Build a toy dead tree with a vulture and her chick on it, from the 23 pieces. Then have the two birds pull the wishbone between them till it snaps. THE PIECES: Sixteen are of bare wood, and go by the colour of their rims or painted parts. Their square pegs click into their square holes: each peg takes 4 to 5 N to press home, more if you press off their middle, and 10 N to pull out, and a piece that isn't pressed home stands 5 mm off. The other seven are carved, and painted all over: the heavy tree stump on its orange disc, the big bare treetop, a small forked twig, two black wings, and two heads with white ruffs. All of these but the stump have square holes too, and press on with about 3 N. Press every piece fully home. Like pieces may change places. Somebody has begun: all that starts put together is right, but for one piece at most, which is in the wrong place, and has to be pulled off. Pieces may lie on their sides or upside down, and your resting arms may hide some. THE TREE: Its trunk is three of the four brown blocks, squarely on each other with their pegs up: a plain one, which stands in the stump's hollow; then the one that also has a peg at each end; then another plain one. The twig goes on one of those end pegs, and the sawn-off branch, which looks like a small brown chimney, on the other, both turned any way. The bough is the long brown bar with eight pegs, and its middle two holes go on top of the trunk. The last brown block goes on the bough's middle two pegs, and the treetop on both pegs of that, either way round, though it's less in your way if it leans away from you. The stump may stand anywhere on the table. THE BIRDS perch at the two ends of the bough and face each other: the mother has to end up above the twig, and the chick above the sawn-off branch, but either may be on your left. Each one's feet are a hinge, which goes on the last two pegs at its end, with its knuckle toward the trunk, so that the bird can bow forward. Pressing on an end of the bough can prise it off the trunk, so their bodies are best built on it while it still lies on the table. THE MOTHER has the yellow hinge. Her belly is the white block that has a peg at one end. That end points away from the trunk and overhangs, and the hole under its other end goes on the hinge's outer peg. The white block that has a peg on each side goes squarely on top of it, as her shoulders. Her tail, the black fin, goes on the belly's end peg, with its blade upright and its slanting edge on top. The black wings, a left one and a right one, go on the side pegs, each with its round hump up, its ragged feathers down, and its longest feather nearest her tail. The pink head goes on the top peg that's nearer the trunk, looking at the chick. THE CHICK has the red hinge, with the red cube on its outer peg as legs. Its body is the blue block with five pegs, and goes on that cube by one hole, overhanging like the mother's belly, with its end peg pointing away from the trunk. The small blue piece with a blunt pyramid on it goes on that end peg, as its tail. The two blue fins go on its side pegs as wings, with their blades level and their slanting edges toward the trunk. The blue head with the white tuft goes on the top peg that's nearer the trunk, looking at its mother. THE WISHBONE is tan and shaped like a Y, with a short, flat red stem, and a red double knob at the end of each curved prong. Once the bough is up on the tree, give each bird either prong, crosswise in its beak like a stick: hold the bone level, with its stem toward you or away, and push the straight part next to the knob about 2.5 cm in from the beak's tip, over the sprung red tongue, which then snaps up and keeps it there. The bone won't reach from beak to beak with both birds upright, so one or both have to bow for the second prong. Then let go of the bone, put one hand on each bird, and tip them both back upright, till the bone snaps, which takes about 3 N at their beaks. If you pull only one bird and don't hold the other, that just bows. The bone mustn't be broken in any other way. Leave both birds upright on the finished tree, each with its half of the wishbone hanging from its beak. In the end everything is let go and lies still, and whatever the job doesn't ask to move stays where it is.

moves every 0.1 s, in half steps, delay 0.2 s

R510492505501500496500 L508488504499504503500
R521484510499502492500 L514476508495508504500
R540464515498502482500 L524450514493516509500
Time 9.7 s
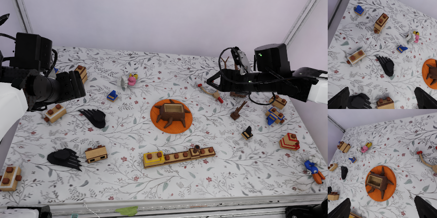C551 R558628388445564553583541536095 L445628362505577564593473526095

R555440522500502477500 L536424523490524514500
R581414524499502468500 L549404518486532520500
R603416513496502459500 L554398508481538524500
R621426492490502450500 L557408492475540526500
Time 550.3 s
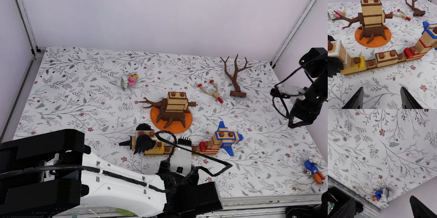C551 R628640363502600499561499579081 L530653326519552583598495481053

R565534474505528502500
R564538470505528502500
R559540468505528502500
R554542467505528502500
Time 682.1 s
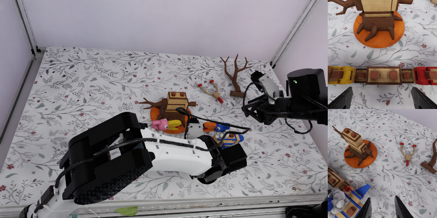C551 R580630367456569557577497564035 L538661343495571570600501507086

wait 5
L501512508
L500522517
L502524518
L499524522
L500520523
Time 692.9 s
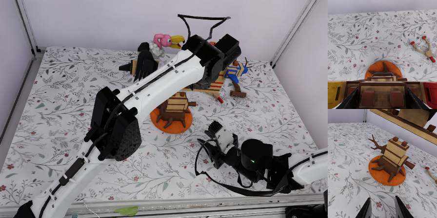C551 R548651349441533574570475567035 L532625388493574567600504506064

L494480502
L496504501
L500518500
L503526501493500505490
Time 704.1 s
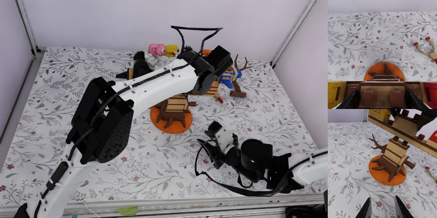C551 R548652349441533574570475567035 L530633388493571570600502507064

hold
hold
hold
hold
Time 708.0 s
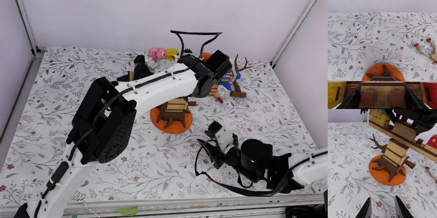C551 R548652349441533574570475567035 L531636389493570571600501509064

hold
hold
hold
hold
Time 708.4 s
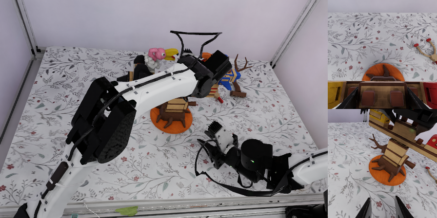C551 R548652349441533574570475567035 L531636389493570571600501509064

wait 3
L498524494492502503490
L495548491487504505490
L492576484477506508490
L490604474468506512490
L492620467463508516490
L490644455461506521490
L489642457461506521490
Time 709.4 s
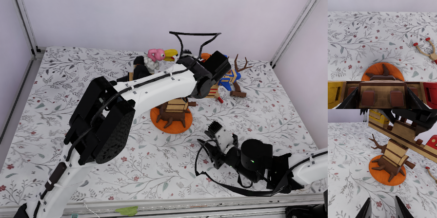C551 R548652349441533574570475567035 L531636388494570571600500508064

L489636457461506521490
L485660448458504526490
L485660446458504526490
L483660449458504526490
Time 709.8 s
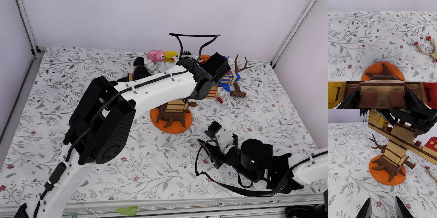C551 R548652349441533574570475567035 L531637388494570571600500508064

L482660451456504525490
L482660451455504523490
L482660451455504523490
L482660451455504523490
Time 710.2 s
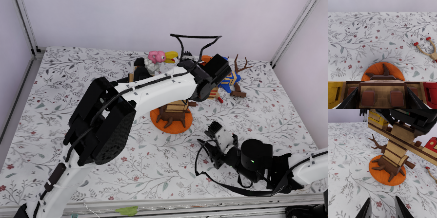C551 R548652349441533574570475567035 L531637388494569572600501508064

L482660451453504524490
L482660451453504524490
L482660451453504524490
L482660451453504524490
L482660451453504524490
L482660451453504524490
L482660451453504524490
L500500500500500500490
hold
L502504499
L501508497
L501508497
L501508497
L501508497
L501508497
L501508497
L501508497
L501508497
L501508497
L501506497
L502506499
L499506504494500500490
L497506510492500501490
L501498508494502502490
L507492502498502505490
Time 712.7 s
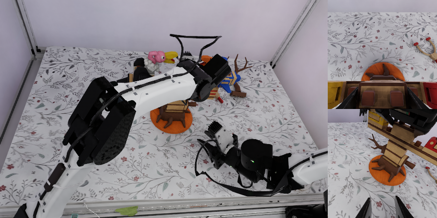C551 R548652349441533574570475567035 L531637388494569572600500508064

L503492503496502501490
L498492507493500498490
L499498504496500499490
L503502503499500503490
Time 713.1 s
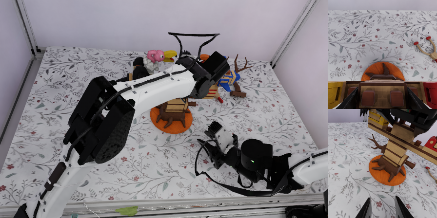C551 R548652349441533574570475567035 L530637388495571570600500508064

L506506500
L506506500
L504506501
L504506501
L504506501
L504506501
L504506501
L504506501
L504506501
L504504501
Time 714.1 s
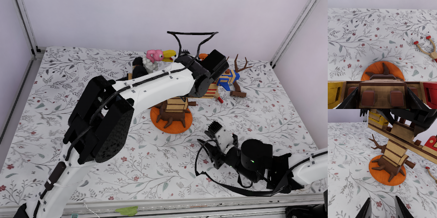C551 R548652349441533574570475567035 L530637389495572569600499508064

L503504501
L500504500
hold
hold
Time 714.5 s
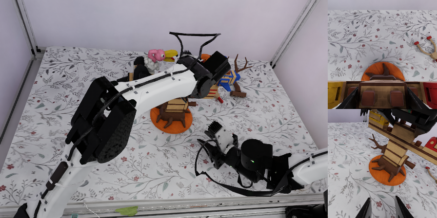C551 R548652349441533574570475567035 L531637389494571570600501508064

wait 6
R500500500500500500540 L502506499498500501523
R500500500500500500540 L502506499498500501523
R500500500500500500535 L502506499498500501519
R500500500500500500511 L501508497
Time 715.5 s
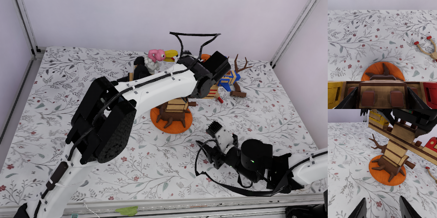C551 R548652349441533574570475567061 L531637389494571570600501508075

R507494489500500500507 L502500487
R515488477 L503490478
R534478466499502498500 L501464461
R556474460497504497500 L497440452497500503500
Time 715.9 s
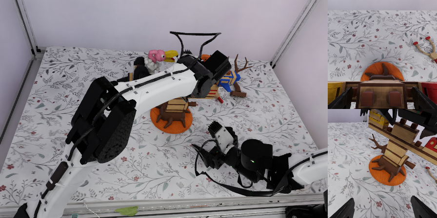C551 R548651349441533574570475567084 L531637388495571570600500507085

R554484474496508495500 L492442460
R559494510491514488500 L481428466
R565508544489520481500 L467424469499494503500
R575512566485524476500 L461408469498494505500
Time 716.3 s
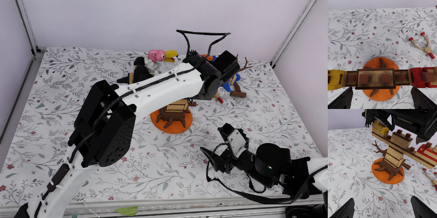C551 R552644343439531573569477568084 L534632383496573569600502505085

R555504552487518483500 L468420476501494502500
R547494547484514487500 L460424468498496507500
R545492547483510487500 L451442460494496513500
R557486562481514488500 L445426454494496513500
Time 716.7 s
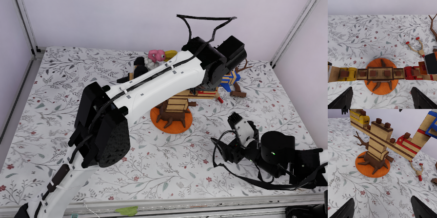C551 R562644351450538578575474561084 L532620381496572569600500506085

R542488544484510491500 L455442465495496510500
R543490535484508491500 L476500481497496510500
R548494533481508490500 L499558498495494510500
R567486548479514489500 L518588508497496510500
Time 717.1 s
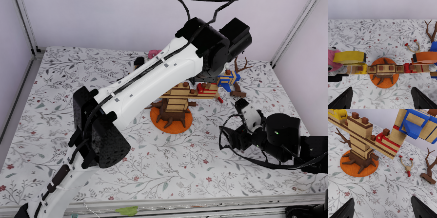C551 R570641360458545579579475556084 L528607376497572569600499505085

R572474552476518492500 L527554516508496497500
R572472546474516493500 L528536519512496491500
R574478539472516493500 L521526518513494489500
R575482536466518493500 L512506515514494491500
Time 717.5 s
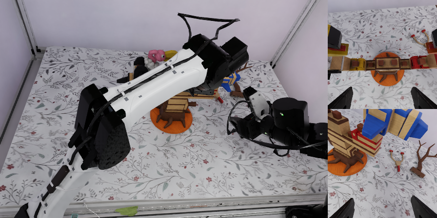C551 R579638368467553578583477551084 L530621375492576565600506505085

R573480535464520496500 L504492511512494491500
R560482529465516498500 L498474507512496493500
R555488533461520499500 L493474505511496494500
R555498535455524499500 L491476503509496497500
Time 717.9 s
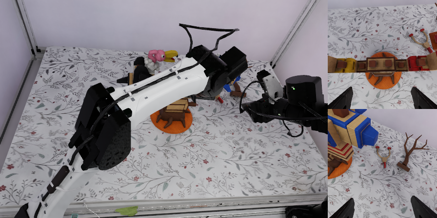C551 R591631377476561576588481543084 L533626377494575566600503505085

R539502524462520501500 L488476502508496497500
R534502530461524504500 L490474502508496497500
R529506534459528504500 L492478501506496498500
R525508561455534506500 L494490500
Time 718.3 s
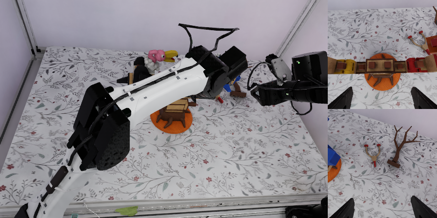C551 R598627385484571569593487535084 L533625377495573568600502506085

R520518573453540506500 L498504501
R515528541461530504500 L500508500
R514542533463528503500 L500510500
R516548532463530503500 L500510500
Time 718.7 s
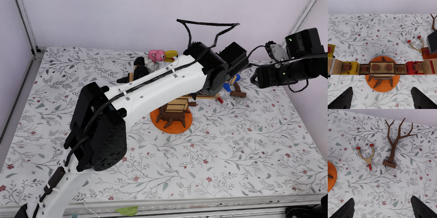C551 R600625397491581559597495522084 L532621378495571570600500508085

R514536539470528505500 L500510500
R517554547469530503500 L500508500
R521570535468530501500 L500508500
R519570540471530502500 L500508500
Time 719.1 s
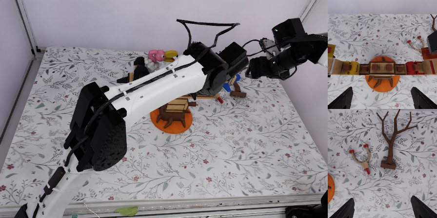C551 R600630405497587549599498510084 L532621378495571570600500508085

R520580537473526501500 L500508500
R520586531477522502500 L500508500
R521588528479518501500 L500508500
R517584524485514501500 L500508500
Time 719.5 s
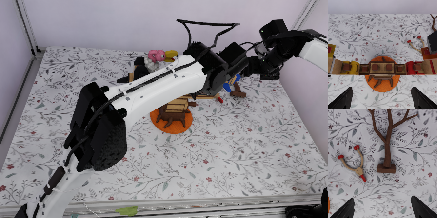C551 R601641414502592539600499499084 L532621378494571570600500508085

R511572524492510503500 L500508500
R509560520496506501500 L502506499
R508554516497504503500 L502506499
R510554509494504502500 L502504499
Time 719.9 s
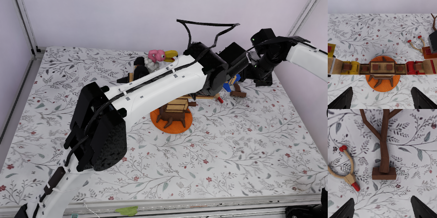C551 R603652417504594533600498493084 L532622377494572570600501508085

R512558504492504501500
R513556500491504499500
R513550500491504499500
R512550498491502499500 L502496499
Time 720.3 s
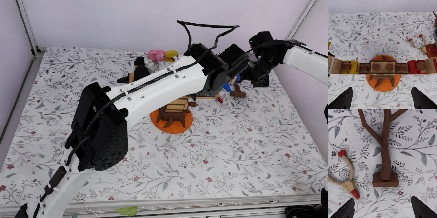C551 R602656420503594535600500493084 L532623377493572569600502508085

R514550497491502499500 L502496499
R515550494491502499500 L502496499
R515546494491504499500
R512540493491502499500
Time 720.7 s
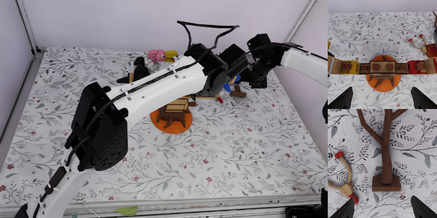C551 R602659421503594535600500493084 L532623377493572569600502508085

R512534493491502499500
R514532491491502499500
R513530489491502499500
R513532489491502499500
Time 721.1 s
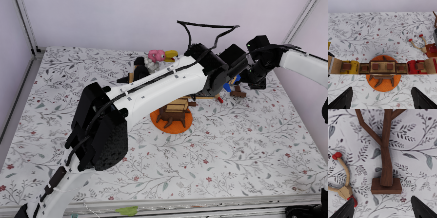C551 R602660421503593536600500492084 L532623377493572569600502508085

R511528490491502499500
R508520493494502500500
R502508495
hold
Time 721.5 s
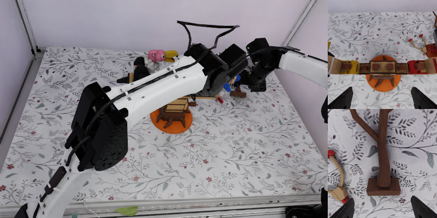C551 R604663421504594533600499492084 L532623377493572569600502508085

R499496498
R499496498
R499496498
R499496498
R499496498
R499496498
R499496498
R499496498
R499496498
R499512504
R500524511
R500526511
R501534515
R502540516
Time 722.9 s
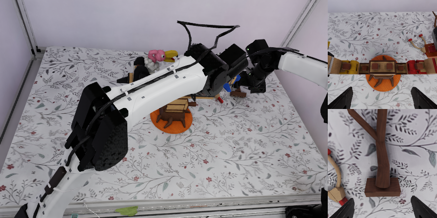C551 R604665420503595532600499491084 L532623377494572569600502507085

R502540516
R502538516
R504532516
R502530516
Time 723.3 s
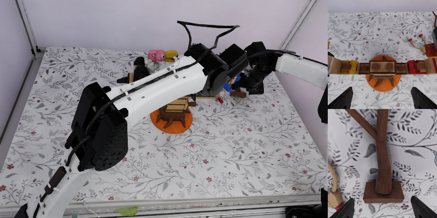C551 R604668421504595531600499491084 L532623377494572569600502507085

R504530516
R504530516
R503526514
R504520511
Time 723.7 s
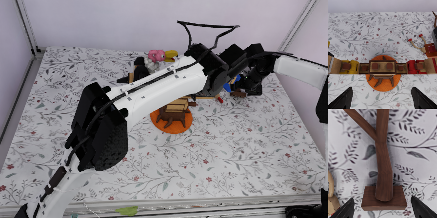C551 R604671422503595531600499491084 L532623377494572569600502507085

R502516510
R502512510
R502512510
R503512508
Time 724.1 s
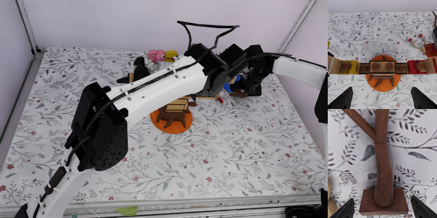C551 R604672422504595531600499491084 L532623377494572569600502507085

R502508506
R499502504
hold
hold
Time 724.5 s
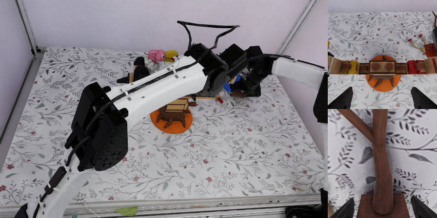C551 R604674423504595531600500490084 L532623377494572569600502507085

hold
R498498501500498500465
R498498501500498500465
R500498500500498500477
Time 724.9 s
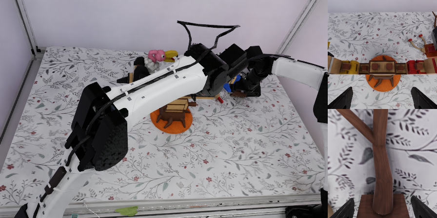C551 R604674423503595532600500491079 L532623377494572569600501507085

R500498500500500500489
R500498500500500500489
R500498500500500500489
R497486503 L501488491
R496472508 L504478482
R496442512 L500456464
R495414515 L492446448496502501500
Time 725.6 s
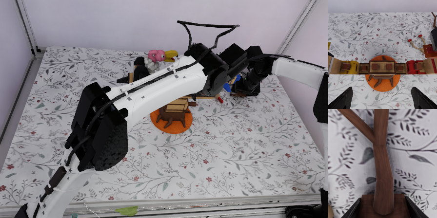C551 R604674423503595531600499491062 L533622377495572569600500507085

R495382508 L449442455492506495500
R495364498501500497490 L409440467490510489500
R495374481501498496490 L392450478492512484500
R494392466499496492490 L401456496497514480500
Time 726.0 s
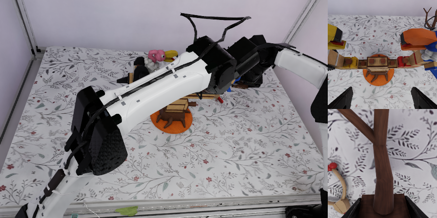C551 R603661428502594534600501491062 L533613371500572569600496504085

R493412458498496490490 L431482504499518481500
R491406457504494488490 L454516502500522487500
R484392463515492488490 L461534499500524489500
R483384466520492486490 L458532496503524490500
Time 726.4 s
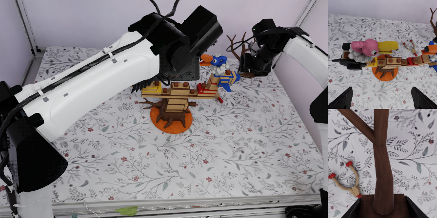C551 R602647426502594535600501492062 L514602367511571569599483502085

R484362468527494488490 L455524493510524488500
R485348469534494490490 L456520491514524486500
R485344471537494491490 L459526487514524486500
R486346467539494490490 L464536488517524487500
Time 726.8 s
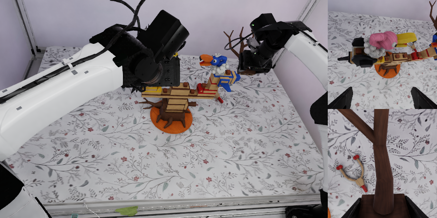C551 R598639422505592538600496498062 L505605364520570569597478494085

R485354465541494489490 L468548488517524489500
R484364463538496488490 L470554488518524491500
R479374465541496489490 L483562494517522494500
R471378468543498491490 L493566498515520494500
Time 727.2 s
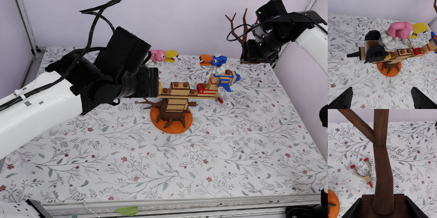C551 R593622418505586551600493503062 L495610359530563572595472485085

R469384469544498492490 L501574502512516498500
R459386470545500494490 L505570507508512499500
R454386472546500498490 L505560509506510500500
R452392473547502500490 L506550511506508500500
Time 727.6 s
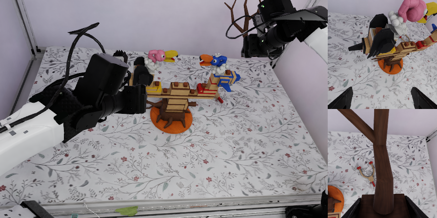C551 R587611412506578562599488506062 L492619356536558573593470478085

R447400472546504502490 L506536511504506501500
R444404469546506504490 L503526509
R443404472545508507490 L503518509
R440412471545510511490 L503520508
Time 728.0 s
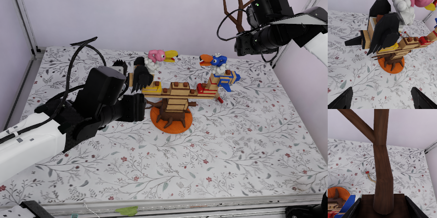C551 R576603407504568573598484510062 L492624357538556573592469475085

R440416469542510515490 L500524506
R440422471540512517490 L499526504
R439430467538512518490 L499526504
R436438466537512519490 L501522502
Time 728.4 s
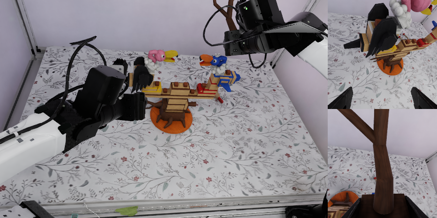C551 R563597402501558582598482512062 L492624357539554574592469474085

R434446466535512519490 L503512501
R431456463533512520490 L500504500
R432462461531512521490
R436460459532512522490
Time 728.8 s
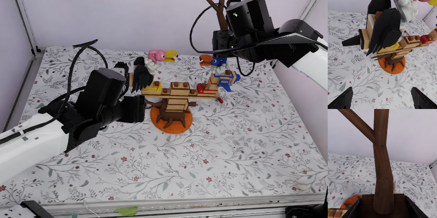C551 R551592395497548588598485511062 L492627358539556573592470473085

R439458454530512525490
R442462451531512527490
R443472449529512526490
R451500452523512523490
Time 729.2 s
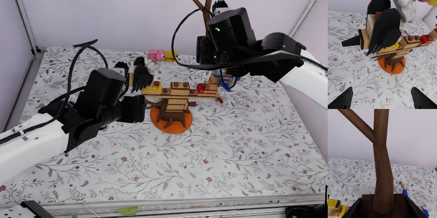C551 R539591387493539592599489512062 L492627358539556573592470473085

R458522456521512522490
R478520474518512519490
R497516486515512518490
R511498496515512522490
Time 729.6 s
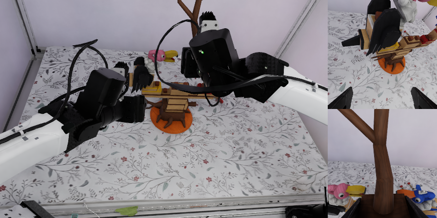C551 R529596379491532594599492512062 L492627358539556573592470473085

R518512498514512520490
R519520495512512521490
R519496495513512525490
R517494500514512527490
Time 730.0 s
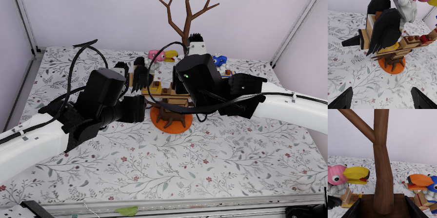C551 R528609379492532594599490512062 L492627358539556573592470473085

R518500502516510526490
R518494502515510524490
R516496515515510522490
R512482526513510523490
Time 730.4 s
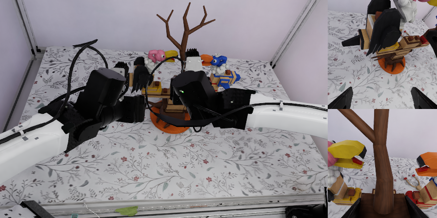C551 R528619379492532595599491511062 L492627358539556573592470473085

R513484529512510521490
R513492536510510516490
R510502534508508510490
R505506530507506506490
